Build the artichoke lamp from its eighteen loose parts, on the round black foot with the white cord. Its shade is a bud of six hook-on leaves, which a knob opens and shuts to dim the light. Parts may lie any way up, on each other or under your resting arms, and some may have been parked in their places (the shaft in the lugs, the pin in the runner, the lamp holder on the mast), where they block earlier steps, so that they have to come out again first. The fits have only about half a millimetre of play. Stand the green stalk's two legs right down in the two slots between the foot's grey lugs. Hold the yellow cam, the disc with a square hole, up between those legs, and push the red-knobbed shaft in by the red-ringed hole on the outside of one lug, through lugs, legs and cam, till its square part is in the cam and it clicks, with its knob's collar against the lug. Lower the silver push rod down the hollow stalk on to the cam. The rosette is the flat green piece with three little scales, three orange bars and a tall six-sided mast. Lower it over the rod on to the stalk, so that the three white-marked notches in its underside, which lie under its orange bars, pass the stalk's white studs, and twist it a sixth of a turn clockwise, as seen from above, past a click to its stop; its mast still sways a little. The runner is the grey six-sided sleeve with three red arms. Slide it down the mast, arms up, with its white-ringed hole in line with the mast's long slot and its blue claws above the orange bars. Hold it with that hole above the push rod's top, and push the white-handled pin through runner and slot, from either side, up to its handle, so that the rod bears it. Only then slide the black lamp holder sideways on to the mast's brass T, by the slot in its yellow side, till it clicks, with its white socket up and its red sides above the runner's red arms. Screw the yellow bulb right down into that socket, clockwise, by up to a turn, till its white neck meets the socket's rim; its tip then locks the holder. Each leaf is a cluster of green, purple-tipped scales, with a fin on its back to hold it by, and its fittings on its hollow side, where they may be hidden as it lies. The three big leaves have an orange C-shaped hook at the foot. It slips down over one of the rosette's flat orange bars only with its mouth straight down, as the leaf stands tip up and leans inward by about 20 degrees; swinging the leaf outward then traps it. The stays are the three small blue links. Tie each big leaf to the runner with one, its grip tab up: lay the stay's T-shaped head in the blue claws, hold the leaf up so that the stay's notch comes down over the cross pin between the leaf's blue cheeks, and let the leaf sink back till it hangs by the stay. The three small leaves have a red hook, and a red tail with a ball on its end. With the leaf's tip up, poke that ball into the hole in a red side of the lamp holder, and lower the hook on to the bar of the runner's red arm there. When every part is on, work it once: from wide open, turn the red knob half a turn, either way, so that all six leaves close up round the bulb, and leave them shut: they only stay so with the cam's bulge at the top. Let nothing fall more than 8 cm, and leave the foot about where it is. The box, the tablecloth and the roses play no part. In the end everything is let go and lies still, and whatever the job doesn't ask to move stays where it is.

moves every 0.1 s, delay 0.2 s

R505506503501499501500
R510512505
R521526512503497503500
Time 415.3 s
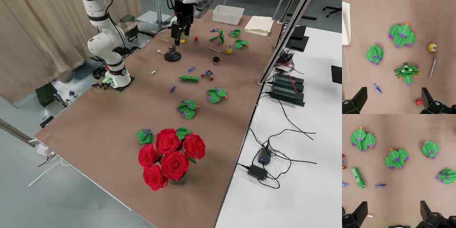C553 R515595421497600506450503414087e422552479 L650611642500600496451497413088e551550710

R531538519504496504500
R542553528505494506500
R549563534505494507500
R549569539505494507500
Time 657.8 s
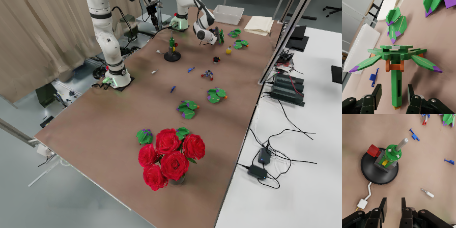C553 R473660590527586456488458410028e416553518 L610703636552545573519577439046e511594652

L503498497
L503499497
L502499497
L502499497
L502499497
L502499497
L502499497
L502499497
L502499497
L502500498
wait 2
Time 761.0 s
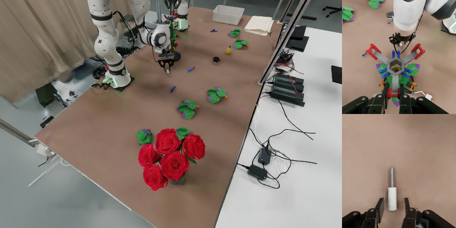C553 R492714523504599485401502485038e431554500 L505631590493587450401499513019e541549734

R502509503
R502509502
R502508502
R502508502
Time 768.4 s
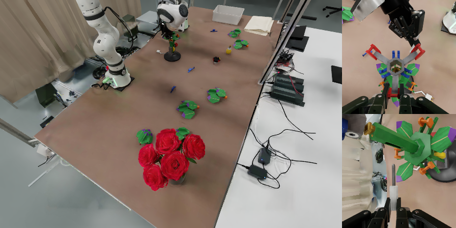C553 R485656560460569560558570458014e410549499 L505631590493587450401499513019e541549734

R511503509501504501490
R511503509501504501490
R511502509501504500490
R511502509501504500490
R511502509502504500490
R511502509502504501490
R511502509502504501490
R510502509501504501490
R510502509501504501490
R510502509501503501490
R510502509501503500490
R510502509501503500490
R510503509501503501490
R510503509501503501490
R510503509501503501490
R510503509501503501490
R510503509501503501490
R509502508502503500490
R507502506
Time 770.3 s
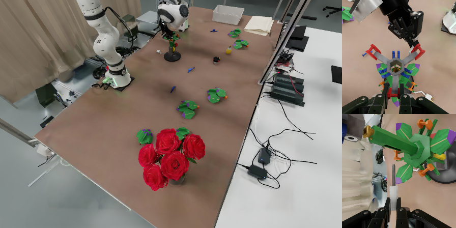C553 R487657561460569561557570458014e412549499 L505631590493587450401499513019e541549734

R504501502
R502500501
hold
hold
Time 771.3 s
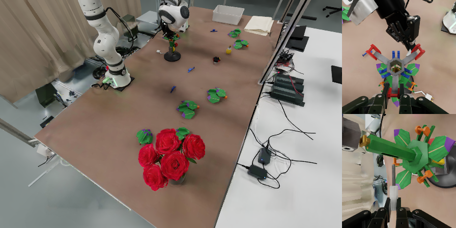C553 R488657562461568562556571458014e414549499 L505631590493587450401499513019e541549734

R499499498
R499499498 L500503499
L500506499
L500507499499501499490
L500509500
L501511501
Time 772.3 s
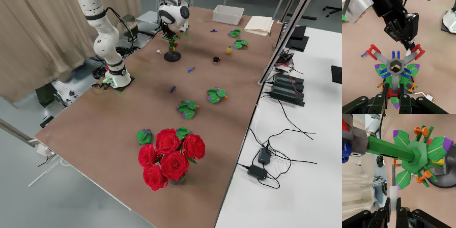C553 R488657562461568562556571458014e414549499 L504635589493586449401500514019e540549733

L504501502
L504501502
L504501502
L504501502
L504501502
L504501502
L503501503
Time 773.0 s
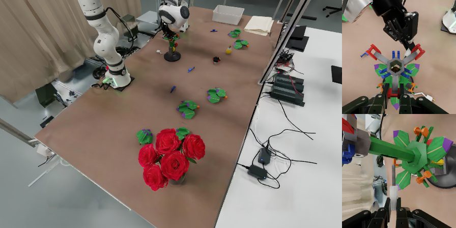C553 R488657562461568562557571458014e413549499 L504635589493586449401500513019e540549733

L502500503
L501499502
L501498502
L501498502
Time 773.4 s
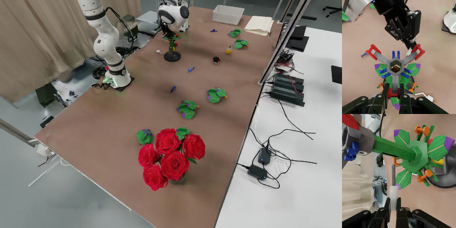C553 R488657562462568562557571458014e413549499 L504636589493586449401500513019e540549733

L501498502
L501498502
L500498502
L500498502
L500498502
L500498502
L500498502
L500498502
L500499502
L500499502
L500500502
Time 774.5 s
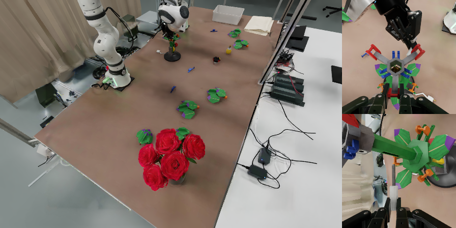C553 R488657562462568562557571458014e413549499 L505635589493585449401500513019e540549733

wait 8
L500502501
L500504501
L500506501
L500507500
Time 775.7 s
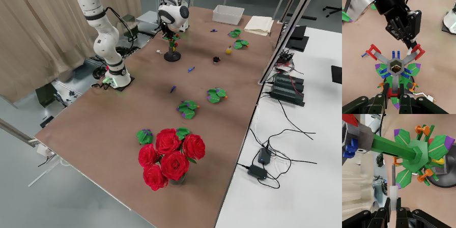C553 R488657562462568562557571458014e413549499 L505636590493586449401500513019e540549733

L500507499
L499508498
L499507498
L499507498
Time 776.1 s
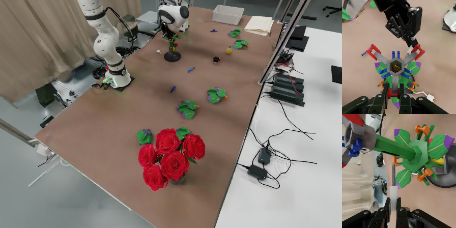C553 R488657562462568562557571458014e413549499 L505637591493586449401500513019e540549733

L500506497
L500505497
L500505497
L500505497
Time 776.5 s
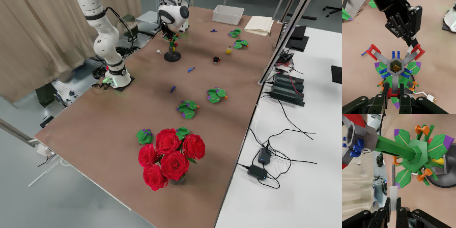C553 R488657562462568562557571458014e413549499 L505637591493586449401500513019e540549733

L500505497
L500505497
L500505497
L500504497
L500503497
L500502497
L500501497
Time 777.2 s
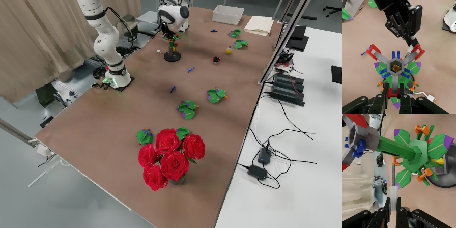C553 R488657562462568562557571458014e413549499 L505638591493586449401500513019e540549733

L500500497
L499500497
L499499497
L499499498
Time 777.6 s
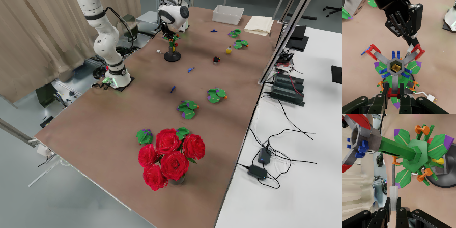C553 R488657562462568562557571458014e413549499 L505639591493586449401500513019e540549733

L499498498
L499498498
L499498498
L499498498
L499503498
L499509498
L499514498
L500518499
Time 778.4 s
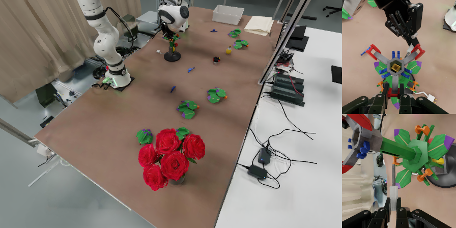C553 R488657562462568562557571458014e413549499 L505639590493586449401500513019e539548732

L500520500
L500518501
L500513501
L499510501
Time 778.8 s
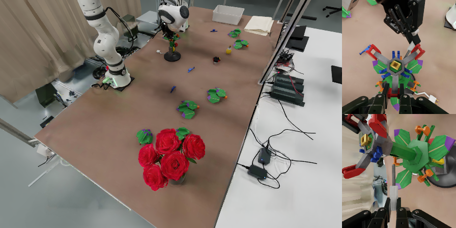C553 R488657562462568562557571458014e413549499 L505645590493586449401500513019e538548729

L499509501
L499509501
L499509501
L499508501
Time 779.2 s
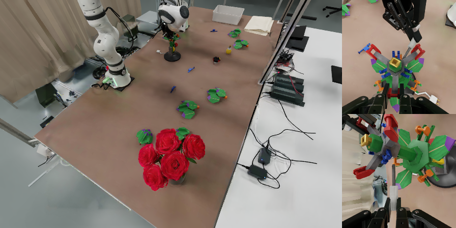C553 R488657562462568562557571458014e413549499 L505648590493586449401500513019e538548727

L499506501
L499504501
L500502501
hold
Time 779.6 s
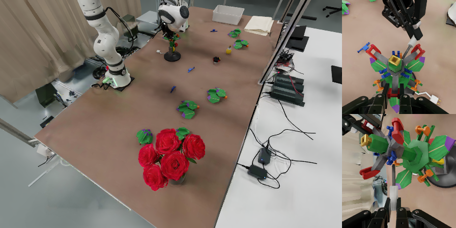C553 R488657562462568562557571458014e413549499 L505650590493586449401500513019e537548726

hold
hold
hold
hold
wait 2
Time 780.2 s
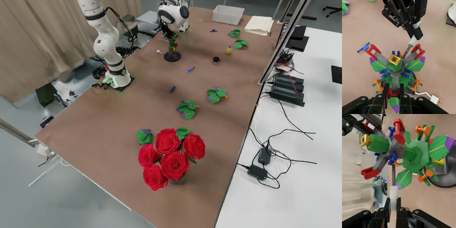C553 R488657562462568562557571458014e413549499 L505650590493586449401500513019e537548726

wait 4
R502501503
R503502505499500501490
R504503507
R503503507
R502503506
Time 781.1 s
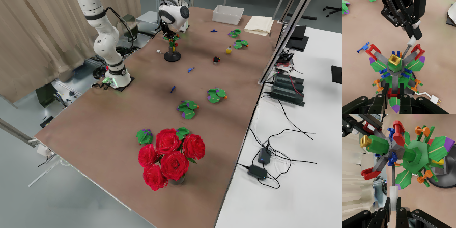C553 R489657562461568563557571458014e414549499 L505650590493586449401500513019e537548726

R501502505
R500501504
R500501503
R499501503
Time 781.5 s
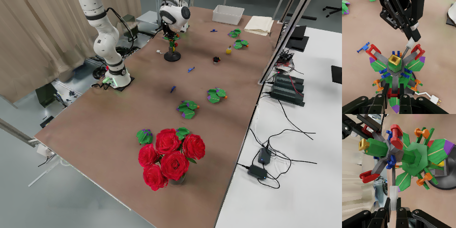C553 R489657563461567563556572459014e415549499 L505650590493586449401500513019e537548726

R499501503
R499501503
R499501503
R499501503
R499501503
R500501502
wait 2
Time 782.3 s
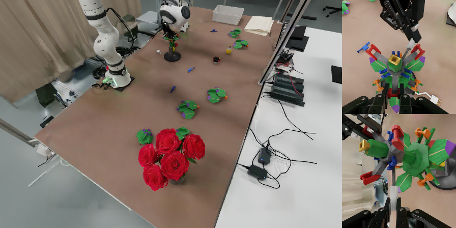C553 R489657564460567562556572458014e415549499 L505650590493586449401500513019e537548726

R501502499
R501502499
R501502499
R501502499
R501502499
R500502499
hold
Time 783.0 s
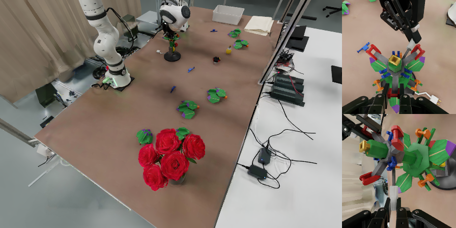C553 R489657564461568562556571458014e415549499 L505650590493585449401500513019e537548726

R499501498
R499501498
R499501498
R499501498
R499501498
R499501498
R499501498
R499501498
R499501498
R499501498
R499501498
R499501498
R499501498
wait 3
R501500500
R502499502
R503499503
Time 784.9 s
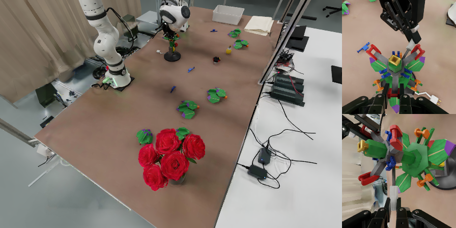C553 R489658564461568562556571457014e415549499 L505650590493586449401500513019e537548726

R503498505
R504498506
R505498507
R505497507
R505497506
R505497506
R505498505
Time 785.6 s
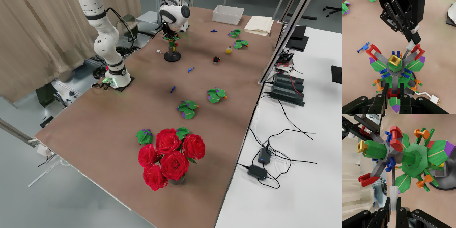C553 R490657565461569562556571457014e415549499 L505650590493586449401500513019e537548726

R505498505
R504498505
R503499504
R503500504
R503500504
R503500504
R503500504
R503500503
R503500503
R502499503
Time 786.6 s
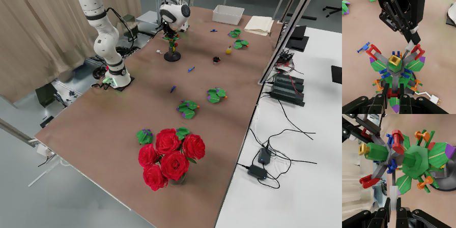C553 R490657565461569562556571457014e416549499 L505650590493586449401500513019e537548726

R502499502
R501499502
hold
hold
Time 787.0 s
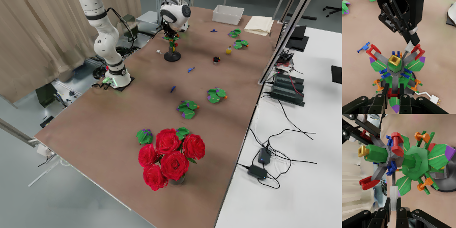C553 R490657566461568562556571457014e416550499 L505650590493586449401500513019e537548726

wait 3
R501500502
R502500503
R503500504
R503500504
R502500503
R501500502
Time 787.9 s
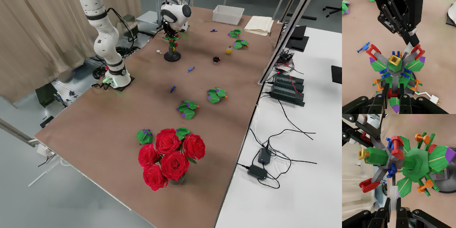C553 R491657566461568562556571457014e417550499 L505650590493586449401500513019e537548726

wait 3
R503500504
R505500506
R506500508
R506500507
